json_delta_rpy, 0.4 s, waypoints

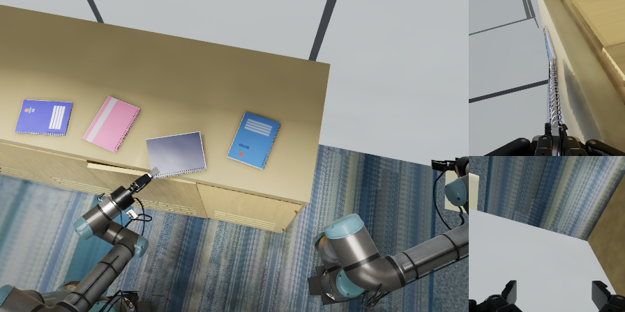R 370 -861 405, 48 0 -88, 3 100 2, 88. L 457 203 455, 56 -83 0, 22 16 -96, 10. Camera 6 -21 1753, 34 -5 -94, -14 -99 0

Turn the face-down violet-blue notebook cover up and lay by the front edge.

{"left": {"position": {"x": 14.5, "y": -4.9, "z": 34.6}, "rotation": {"roll": 14.7, "pitch": -20.8, "yaw": -2.7}, "grip": 0.00}}
